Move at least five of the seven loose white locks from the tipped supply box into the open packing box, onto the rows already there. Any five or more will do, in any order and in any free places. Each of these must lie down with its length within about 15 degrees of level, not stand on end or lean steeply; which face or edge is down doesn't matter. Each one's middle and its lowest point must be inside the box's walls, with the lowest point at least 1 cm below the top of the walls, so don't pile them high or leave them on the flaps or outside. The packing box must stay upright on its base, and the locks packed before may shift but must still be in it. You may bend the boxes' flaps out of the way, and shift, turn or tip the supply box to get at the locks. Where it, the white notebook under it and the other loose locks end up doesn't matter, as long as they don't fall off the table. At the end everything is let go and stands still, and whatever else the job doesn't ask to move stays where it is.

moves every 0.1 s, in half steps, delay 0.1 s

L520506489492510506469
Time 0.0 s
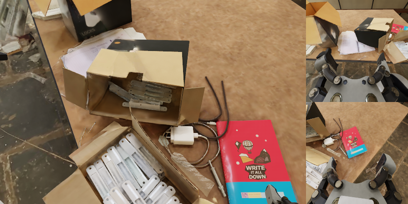C553 R563614282532557575592498462121e511628184 L396612386584528546548500412120e344631290

L538510480484518512469
L549514474480524516479e419444533
L550516473478524517495e411432540
L549524471478526520500
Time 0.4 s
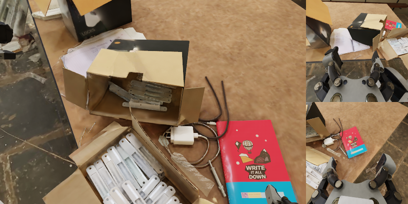C553 R563614282532557575592498462121e511628184 L404614382587540529535492407090e335624296

L550520470478526520500
L549518471479526519500e450422565
L550514473481526518500e453412570
L547522473478526520500
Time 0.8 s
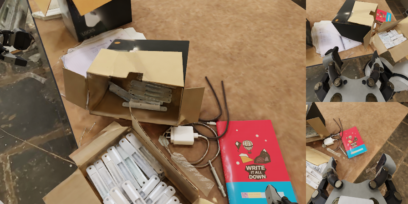C553 R563614282532557575592498462121e511628184 L415617376584553507520481404090e326610308

L549520471476524519500
L553520473479524519500
L557524472481524518500e506396585
L555528477486518514500e512412570
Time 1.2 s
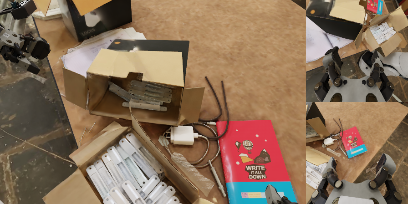C553 R563614282532557575592498462121e511628184 L426620370577561484506467406090e324596322

L544536481492512512500
L528524488494506505500
L524518491
L525520493
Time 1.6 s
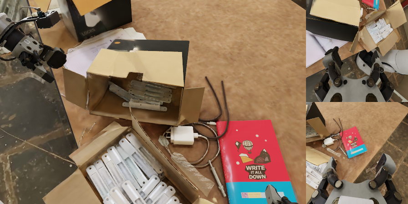C553 R563614282532557575592498462121e511628184 L432625368573564477503463407090e327589330

L527522489
L524514491
L519510492
L516510495
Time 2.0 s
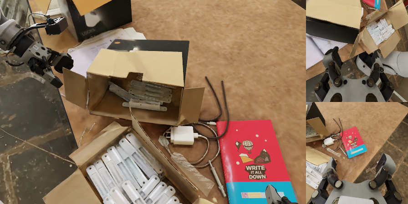C553 R563614282532557575592498462121e511628184 L437630366573564477503463407090e330593331

L513508494
L512508496
L510508497
L512508496
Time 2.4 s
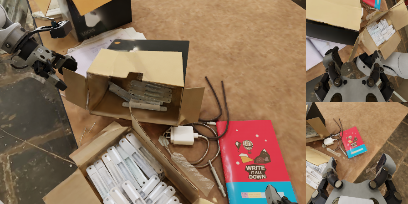C553 R563614282532557575592498462121e511628184 L439631365573564477503463407090e331595331

L510506497
L506502498
hold
hold
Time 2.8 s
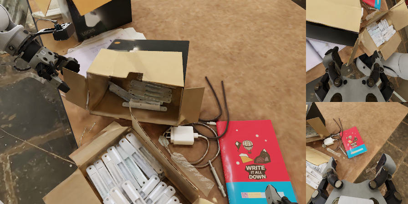C553 R563614282532557575592498462121e511628184 L440632365573564477503463407090e332596332

hold
L500500500500500500460
L500500500500500500460
L500500500500500500460
L500500500500500500460
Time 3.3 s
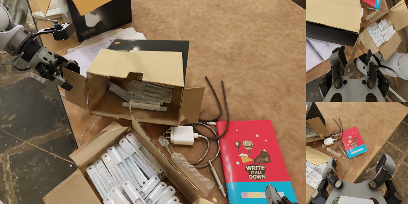C553 R563614282532557575592498462121e511628184 L440632365573564477503463407054e332596332

L500500500500500500460
L500500500500500500465
L500500500500500500481
L498502501501500502496
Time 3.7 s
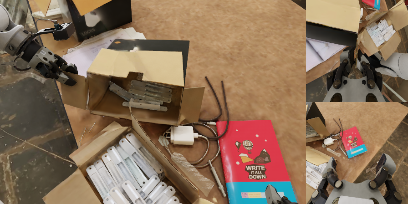C553 R563614282532557575592498462121e511628184 L440632364573564476502463407003e332596332

L498502504
L500502503
L498504501
L497504500
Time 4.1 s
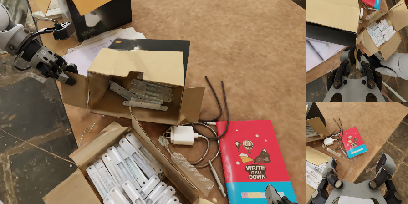C553 R563614282532557575592498462121e511628184 L440632365573564477503463407003e332596332

hold
hold
hold
L509482505498500507498
L519460508496500514498
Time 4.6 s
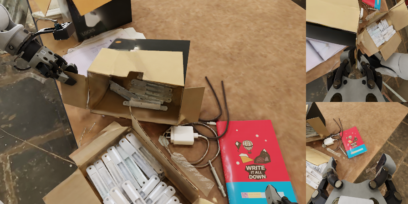C553 R563614282532557575592498462121e511628184 L441631365572565477503463407003e333596333

L531442526499500518497
L538434539502498519497
L538442557505496516497e570474557
L534450565507494515497e565464550
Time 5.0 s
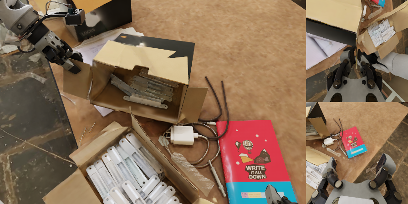C553 R563614282532557575592498462121e511628184 L445623370562575477511462408003e344596340

L522466547505496509497
L517476548508496504497
L511486563511494507497e533472522
L510488551508496507497e522466521
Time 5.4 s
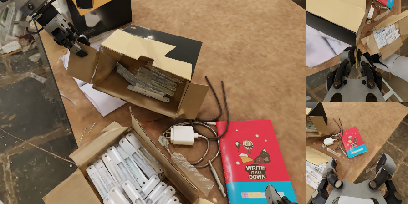C553 R563614282532557575592498462121e511628184 L448619383555582483518469407003e354591347

L511488553511496507497
L510490564512494508497
L510488548509496505497
L511488540507498502497e517470512
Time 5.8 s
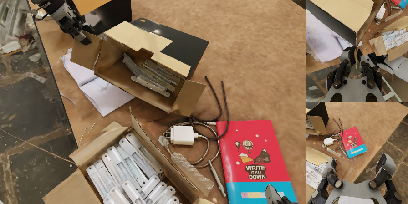C553 R563614282532557575592498462121e511628184 L449618394550586491523476406003e360586351

L509490541508498504497e514464512
L505490542508496504497
L506490533507498502497
L508492519
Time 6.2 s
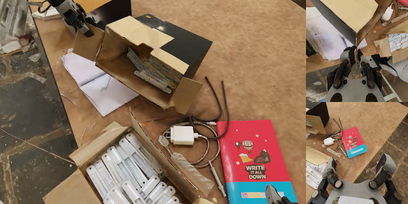C553 R563614282532557575592498462121e511628184 L449618402548588496526482405003e363581353

L507494515504500499497e502472506
L507494515506498501497e499468506
L501492517
L501492517
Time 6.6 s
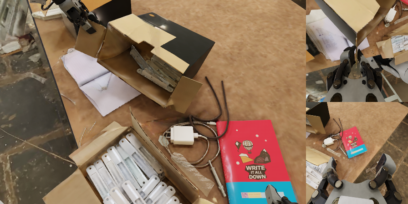C553 R563614282532557575592498462121e511628184 L450618404547588499527485405003e364578353

L504494515503500500497
L506494513e505476503
L505494509503500500497e501472504
L501492507
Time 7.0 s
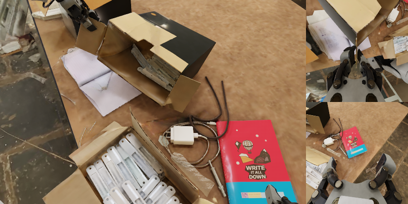C553 R563614282532557575592498462121e511628184 L451618407546589500527486405003e365576354

L500492503
L500494503
L500494503
L500494500
L500494500
L500494500
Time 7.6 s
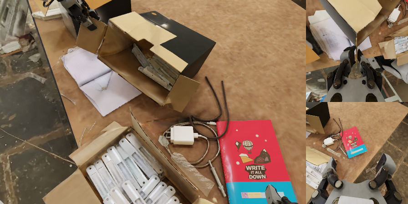C553 R563614282532557575592498462121e511628184 L451618407546589501527487405003e365574354

L501494502
L501494502
L501494502
L501494502
L501494502
L502494499
L502496499
L503496500
L501496502
L501496502
L502496499
L502496499
L503496500
L503496500
L503496500
L503496500
L502496499
L502496499
L487514487509502493498
L473532476519504485497
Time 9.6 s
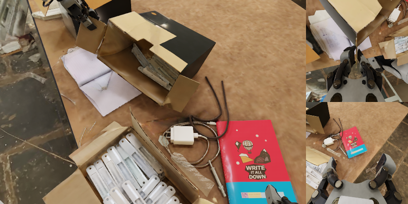C553 R563614282532557575592498462121e511628184 L450618407548588503527489404003e360575352

L456540461522510480497
L450540453524514479497
L450540453522520480497
L452542456521524481497
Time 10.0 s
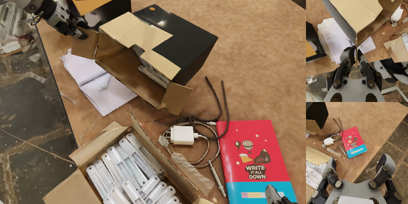C553 R563614282532557575592498462121e511628184 L443623402561578513520501402003e343575346

L455544462520526484497
L455544466519526485497
L458546470518526488497
L459548471520526489497
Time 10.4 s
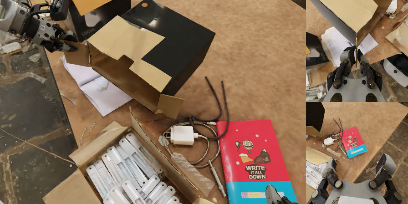C553 R563614282532557575592498462121e511628184 L435630395575565512501517402003e330571337

L462548474522526493497
L465550475522526493497
L472544481519522495497
L479538486513516497497
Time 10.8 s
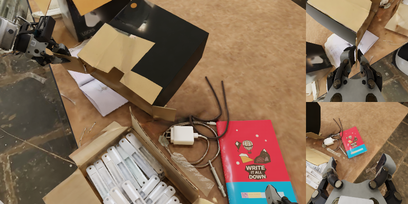C553 R563614282532557575592498462121e511628184 L430637391581558508486532406003e327570334

L485528491513514497497
L488526492513514497497
L489526493513514497497
L489526493513514497497
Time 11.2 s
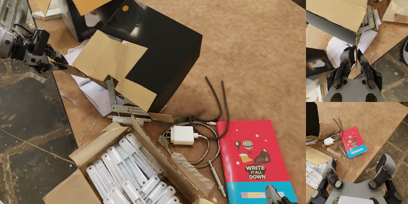C553 R563614282532557575592498462121e511628184 L427642389583555505476544413003e327571334

L493528495515514496497
L496530498516512495497
L504534505520508489497
L507536512523504487497
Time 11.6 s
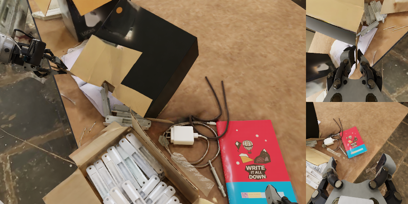C553 R563614282532557575592498462121e511628184 L426647390587549505472556422003e328574335

L513540520522502485497
L518538526520502487497
L512526516511502491497
L512518516506500495497
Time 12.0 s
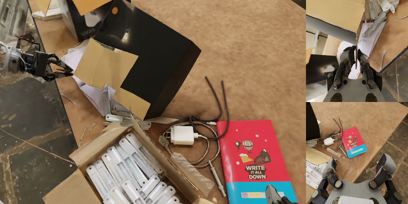C553 R563614282532557575592498462121e511628184 L429653394591541509476568431003e331579338

L516512523508500494497
L519512524508500494497e518536504
L514508517505500496497e511528501
L510504515
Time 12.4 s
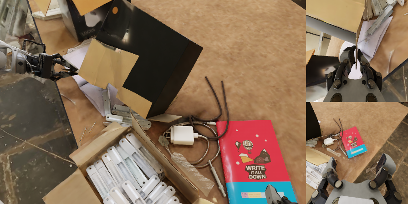C553 R563614282532557575592498462121e511628184 L432655398592537511479573435003e335585339

L508502514502500499497
L511500514
L510498513
L510498513503500498497
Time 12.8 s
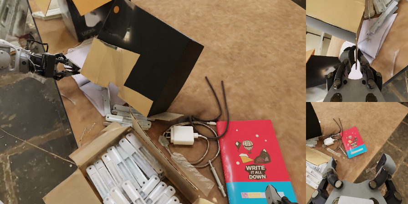C553 R563614282532557575592498462121e511628184 L433656400592537511479573435003e337587340

L510498513
L509498511
L505498506
L502498503
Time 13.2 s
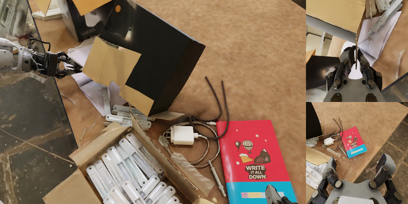C553 R563614282532557575592498462121e511628184 L434656402593536511479574436003e338588340

hold
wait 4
L502486519487494506508
L502474534475488510500
L504458547472486510500
